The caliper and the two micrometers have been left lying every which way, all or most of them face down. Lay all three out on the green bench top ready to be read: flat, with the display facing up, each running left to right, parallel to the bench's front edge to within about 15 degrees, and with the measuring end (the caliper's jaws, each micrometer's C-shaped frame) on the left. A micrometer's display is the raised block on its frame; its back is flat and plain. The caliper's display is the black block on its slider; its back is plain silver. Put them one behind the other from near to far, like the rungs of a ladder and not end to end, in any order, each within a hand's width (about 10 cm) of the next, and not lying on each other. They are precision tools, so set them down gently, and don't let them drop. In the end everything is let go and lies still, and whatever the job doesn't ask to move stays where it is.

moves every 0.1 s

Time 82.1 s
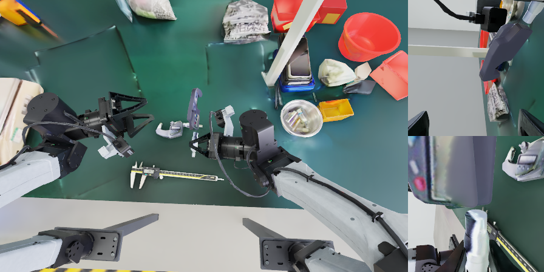C573 R484627285411540519544588518018 L457605301594507534496599489072

R499492511525494481490 L453509499491475504500
R499492510523493481490 L454509498491475504500
R499493509522491482490 L453508497493475504500
R499493509521490482490 L453509497493475504500
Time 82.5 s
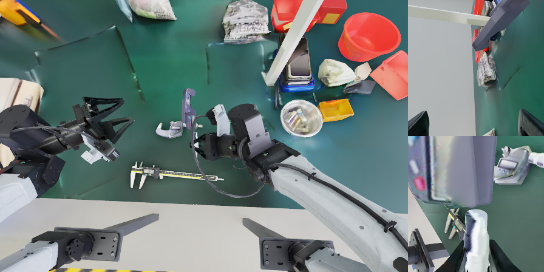C573 R484630285421558520561571535018 L443605300583514554497598479072

R499494509519488482490 L452511497492475504500
R498497509517487482490 L453511497492475504500
R498501509515486482490 L455512497492477504500
R498506508513486481490 L458513496492478504500
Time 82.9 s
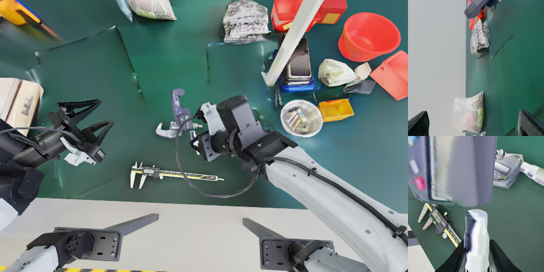C573 R485630286432571519568551553018 L430604299568522570500596471072

R499509507511485481490 L471514497494484503500
R499508507510484482490 L482513498497490502500
R498506507509483483490 L489515498497494501500
R498506506508483483490 L491517498496496501500
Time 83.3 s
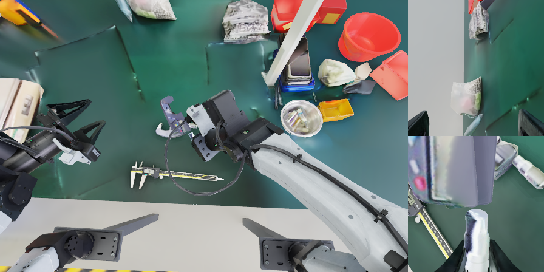C573 R486634287447583515567531568018 L426604299562523575501595470072

R497507506507482483490 L493515497496496501500
R498507505506482484490 L493515497497497501500
R499508505505482484490 L495512498498497501500
R499508505504482484490 L497507499
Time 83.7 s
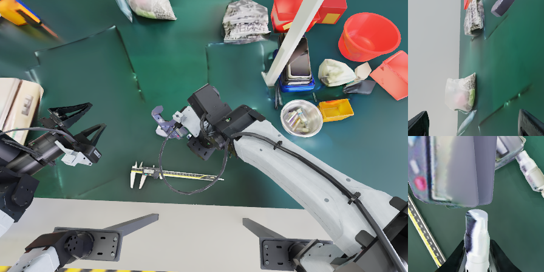C573 R486636288462592510556514582018 L425607298560526576501594467072

R498508505503481485490 L499502500
R498509504502481485490
R499509503502480485490
R499510503501480485490
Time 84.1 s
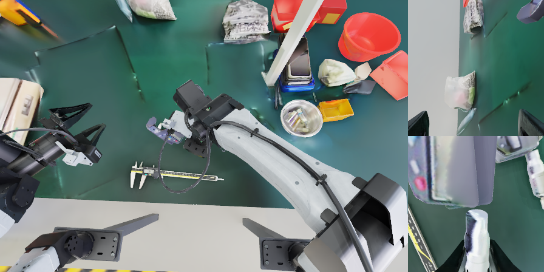C573 R486639288478597506538503592018 L424608299559526576501594467072

R499511503500480486490
R500513503499481486490
R501519502498482487490
R501522501498484489490
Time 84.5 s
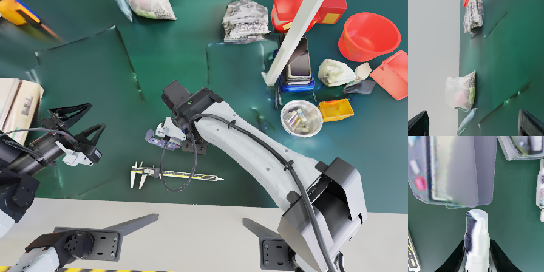C573 R486643290492600503517498599018 L424608299559526576501595467072

R501522499497487491490
R501519497497492493490
R500516498497496496490
R500514498497499498490
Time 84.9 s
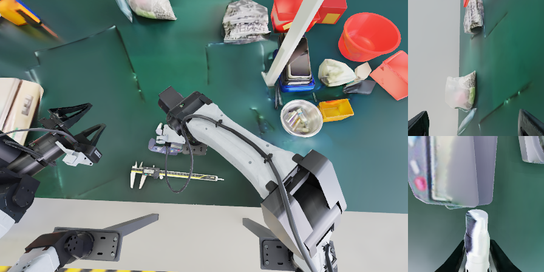C573 R486648290499600502505498600018 L424608299559526576501595467072

R500513498497500498490
R499513498497501499490
R499514497497501499490
R499514497497501499490
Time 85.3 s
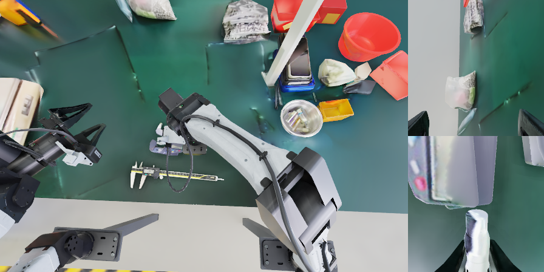C573 R486650291500600503503497600018 L424608299559526576501595467072

R500512495496502499490
R501511494496503499490
R500510494496503499490
R500509494496503500490
R501509494496503500490
R501509494496503500490
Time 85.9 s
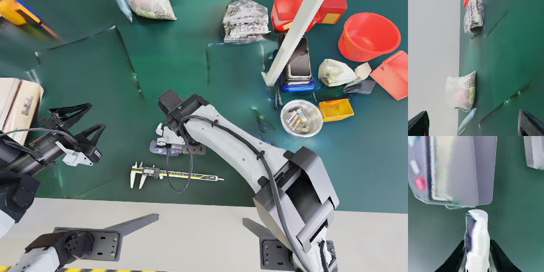C573 R486651291501600503502497600018 L424608299559526576501595467072

R501508494496503500490
R501506494496503500490
R501504495497503500490
R500502496498502500490
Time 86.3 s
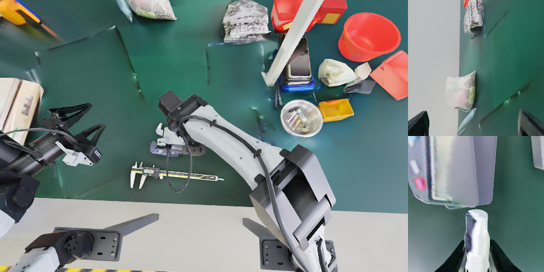C573 R486652290501600501503499600018 L424608299559526576501595467072

R501501497
R502501497
R502501498
R502501498
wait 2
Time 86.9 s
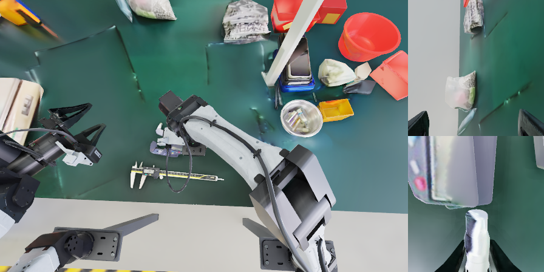C573 R486653290501600500504500600018 L424608299559526576501595467072

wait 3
R500503500
R500506500
R501506500
R499507501
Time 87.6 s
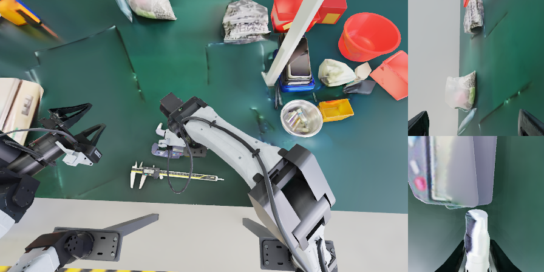C573 R487654289502600499504501600018 L424608299559526576501595467072

R498507503
R498507503
R499508502
R499508502
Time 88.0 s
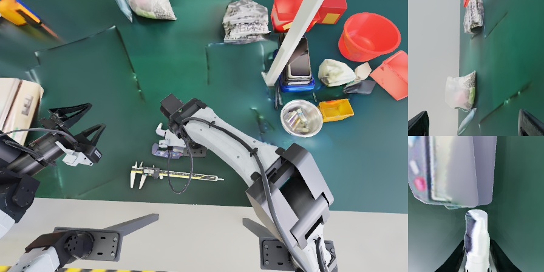C573 R487656289502600499504501600018 L424608299559526576501595467072

R500500500
R500500500
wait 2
R500500500500500500516
R500500500500500500516
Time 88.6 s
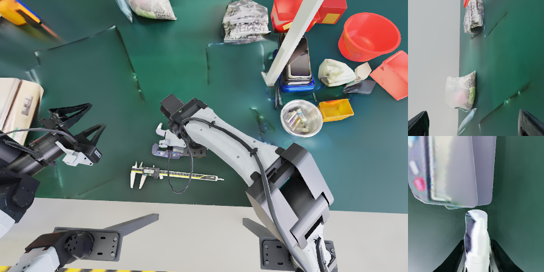C573 R487656289501600499504501600026 L424608299559526576501595467072

R500500500500500500513
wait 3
R502488501
R503476501
R509458502503502501500
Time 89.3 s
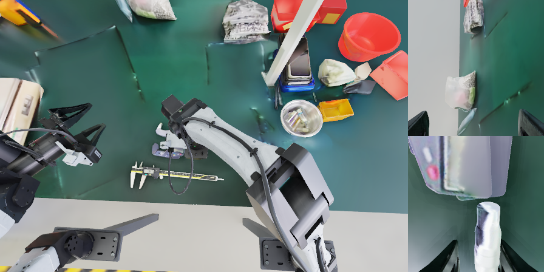C573 R488655287504600495504505600033 L424608299559526576501595467072

R512441508507503505500
R526435509510507508500
R539439509512510509500
R548457504510511507500
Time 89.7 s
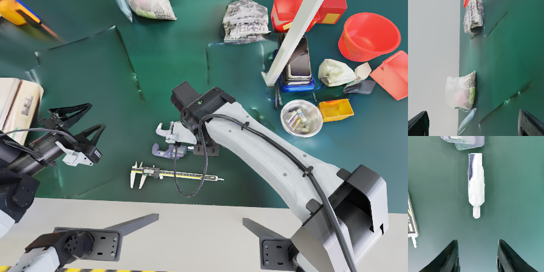C573 R495639287498600502509498600033 L424608299559526576501595467072

R546471502508511505500
R539479500506509503500
R538479501507509503500
R539477502508510504500
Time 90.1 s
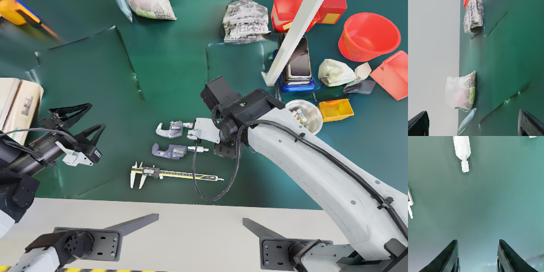C573 R510632286493599509522492597033 L424608299559526576501595467072

R539477501508510504500
R539476502509511504500
R537479501508510503500
R534481501507510502500
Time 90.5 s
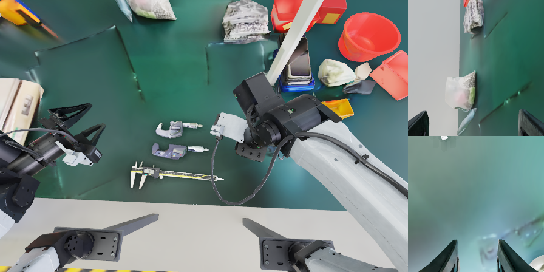C573 R522626286491598517533486593033 L424608299559526576501595467072

R526484501506508502500
R522487501505506501500
R519489501505506501500
R518490502505506501500
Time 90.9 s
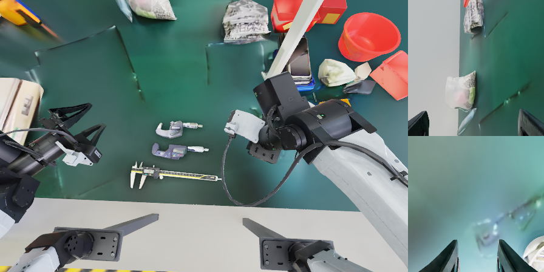C573 R528623285491597522540484590033 L424608299559526576501595467072

R516490502504505501500
R514491502504504500500
R513491501503504500500
R512492501503504500500
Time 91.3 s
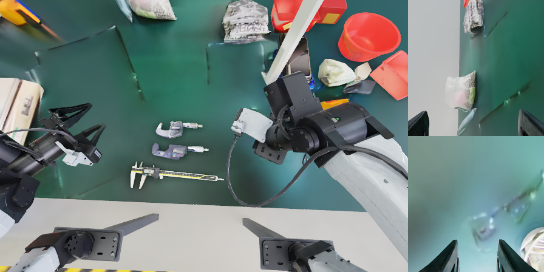C573 R531621286491597524543482588033 L424608299559526576501595467072

R513492501503504500500
R512492500503503500500
R509494500503503500500
R507495500
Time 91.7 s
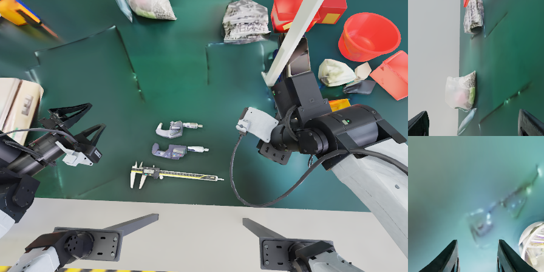C573 R533620285491596526545481587033 L424608299559526576501595467072

R506496501
R505495502
R505495502
R505495502
R504495502
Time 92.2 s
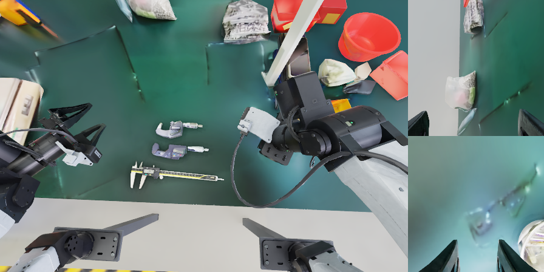C573 R534620285491596527546480587033 L424608299559526576501595467072

R503497501
R502499501
hold
hold
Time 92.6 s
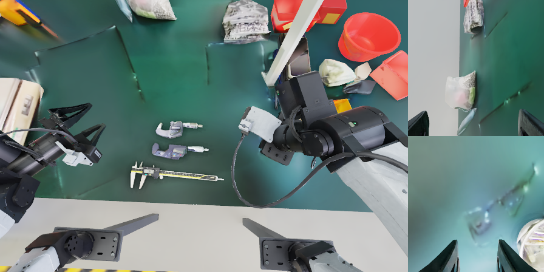C573 R534619286491596527546480586033 L424608299559526576501595468072

hold
hold
hold
hold
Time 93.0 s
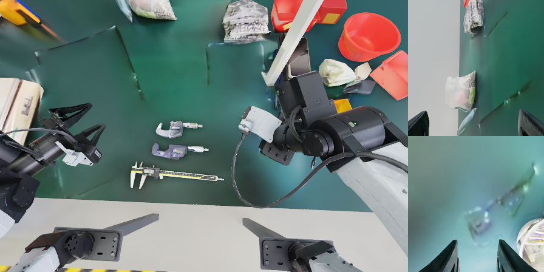C573 R534619286491596527546480586033 L424608299559526576501595468072

hold
hold
hold
hold
